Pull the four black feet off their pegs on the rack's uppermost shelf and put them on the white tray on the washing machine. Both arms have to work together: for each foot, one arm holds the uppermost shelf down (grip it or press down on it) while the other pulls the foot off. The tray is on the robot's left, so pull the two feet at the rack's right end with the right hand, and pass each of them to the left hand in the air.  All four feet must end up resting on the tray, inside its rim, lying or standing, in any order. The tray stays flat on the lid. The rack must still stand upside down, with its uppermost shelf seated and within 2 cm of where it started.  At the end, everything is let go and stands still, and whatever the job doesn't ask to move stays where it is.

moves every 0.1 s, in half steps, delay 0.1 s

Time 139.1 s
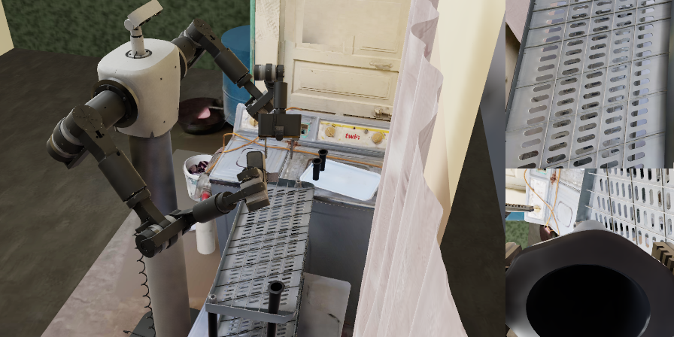C534 R513741586516552584506584446051e441758548 L523748624497582444400500506079e522743731

R560578659543506507490e483574626
R533550605528504507490e485544585
R510520543511500502490e492518537
R500504511
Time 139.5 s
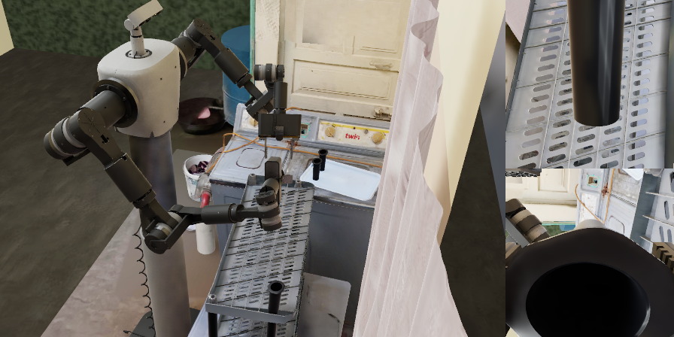C534 R522753609517534592501594465051e439769566 L523748624497582444400500506079e522743731

hold
hold
hold
L498506494498500501488
L498514488498500501488
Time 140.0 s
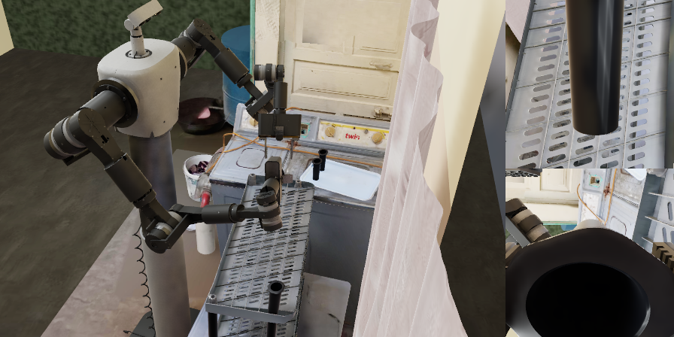C534 R522753609517534592501594465051e439769567 L522748624497582443400500506071e521743731

L495518487
L494518485
L494518485
L495516487498498501500e501502502
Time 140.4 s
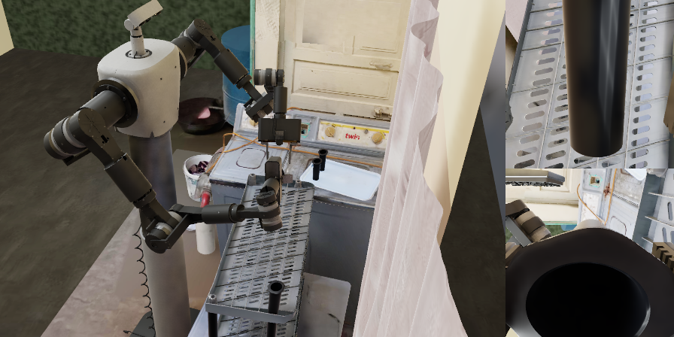C534 R522753609517534592501594465051e439769567 L522752621497582443400500506067e521744731

L497518486498498501492e501502502
L499522485502500499492
L499524485
L499524485
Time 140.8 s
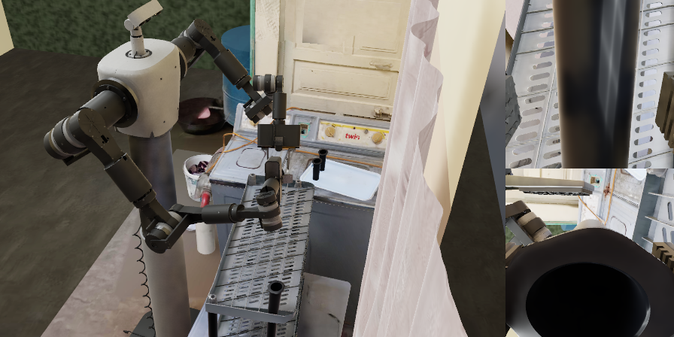C534 R522753609517534592501594465051e439769567 L522756618497582443400500505060e520745730

L496514491500500500460
L497504497500500500460
L500500500498500501460
L500498500500500500469
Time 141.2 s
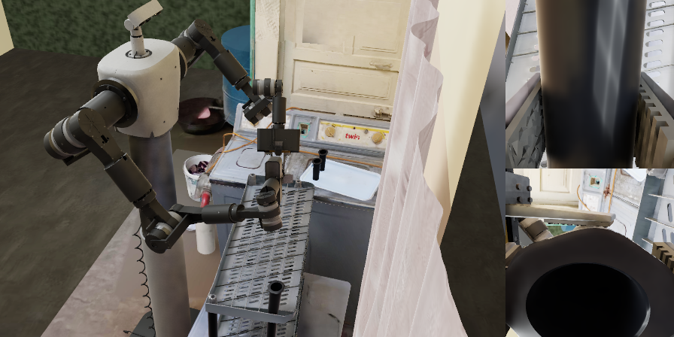C534 R522753609518534592501594465051e439769567 L522758617497582443400500505031e519746730

L500500500500500500469
L500500500500500500469
R500500500500500500530
R500498500500500500530
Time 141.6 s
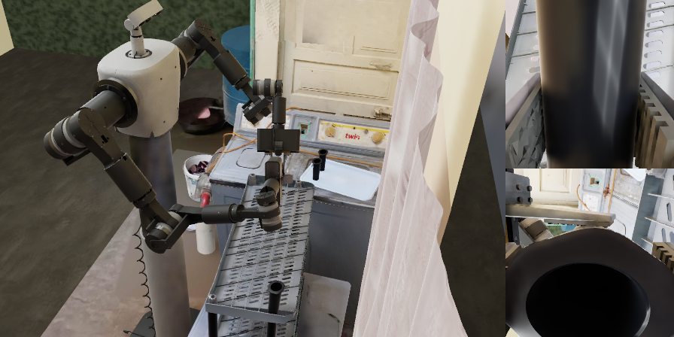C534 R522753609518534592501594465056e439769567 L522758617497582443400500505031e519746730

R500500500500500500523
hold
hold
hold
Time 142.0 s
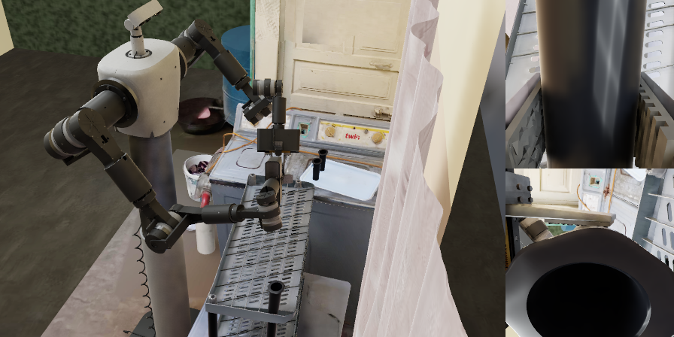C534 R522753609518534592501594465080e440769567 L522758617497582443400500505031e519746730

hold
R498492490
R499486481
R500484477
R499486475
R501472461 L515478524
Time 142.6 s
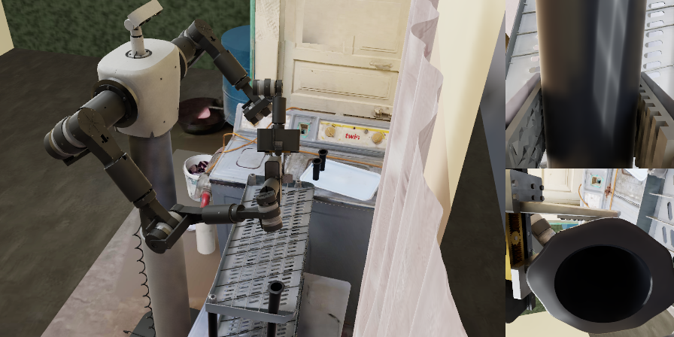C534 R522750605517534593502594465080e441767564 L522758617497582443400500505031e520745731

R498460449 L530458546
R500456442 L540452556
R500456442 L540452556
R500472466 L525472531
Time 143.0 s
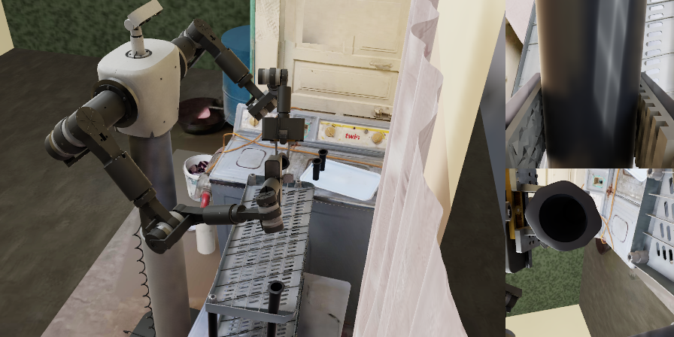C534 R521741594517534593502594466080e443763559 L528749627497582443400499505031e523743735

R503492490 L510492509
hold
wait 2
L518514504499496503490e502506510
L573560520501482508490e501524536
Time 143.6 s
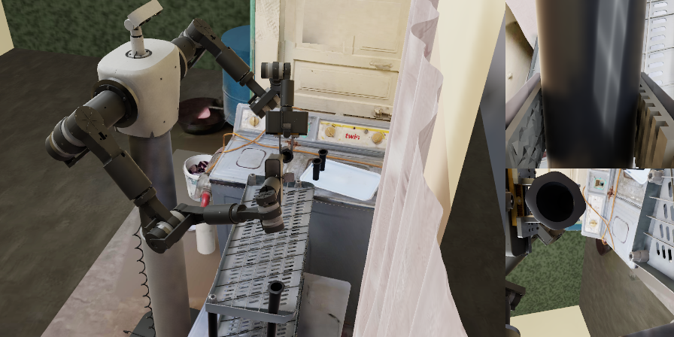C534 R522740592518534592502594466080e444761557 L530748628497582442400500504031e525743740

L644622553504466516490e500544568
L698684601508450521490e497558601
L729738666512438521490e489566626
L635654620509462514490e491540580
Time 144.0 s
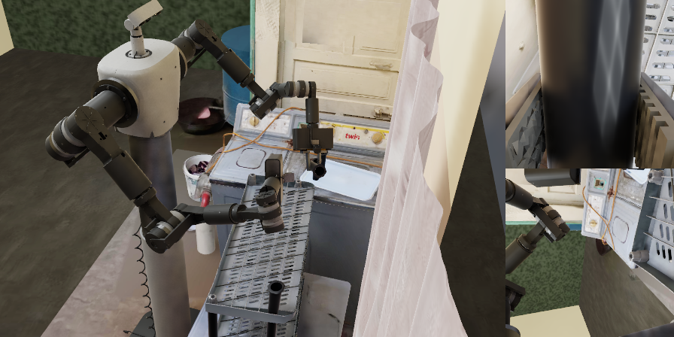C534 R522740592518534592502594466080e444761557 L569783647506583445405487470031e524752755

L630670665512460510490e485536587
L680738766516440509490e474546625
L612670704515460507490e480530589
L580660726519462506490e476522586
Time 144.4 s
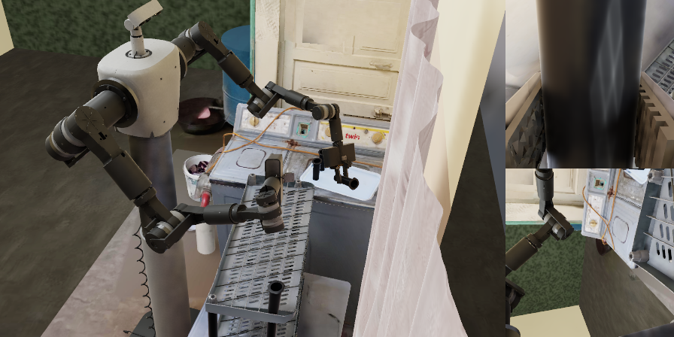C534 R522740592518534592502594466080e444761557 L596820688516589458420487441031e520760776

L596690814522450500490e468522608
L551626727518468502490e476514577
L524598702518474502490e480508561
L528596724518472497490e477504564
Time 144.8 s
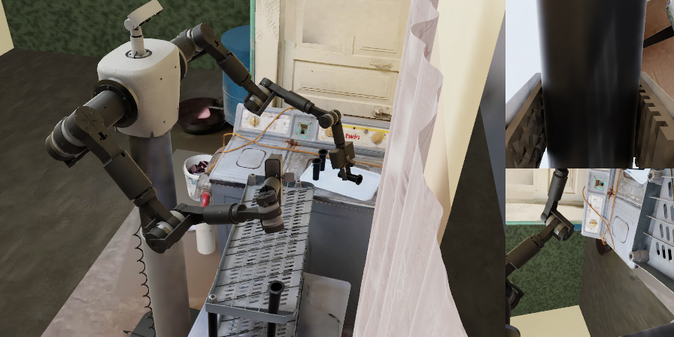C534 R522740592518534592502594466080e444761557 L611847734526592473438495422031e515763792

L510570682515480501490e481502552
L500526575507492502490e491500522
L499504513
hold
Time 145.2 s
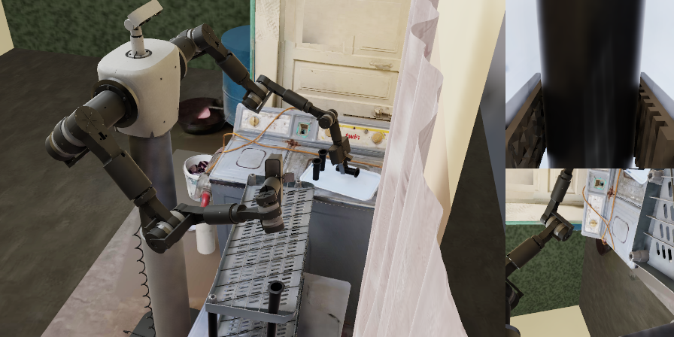C534 R522740592518534592502594466080e444761557 L612856759528594483446500416031e513764799

hold
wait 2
L500512500
L503524501
L500520500
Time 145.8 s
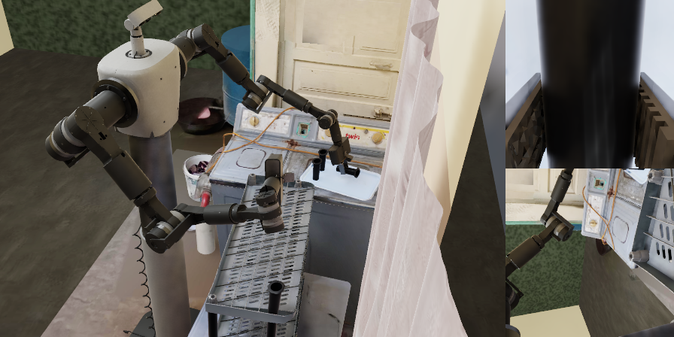C534 R522740592518534592502594466080e444761557 L612859760528594483446501416031e513764798

L499512498
L499506498499502498519
L499502498499502498519
L500500500500500500515
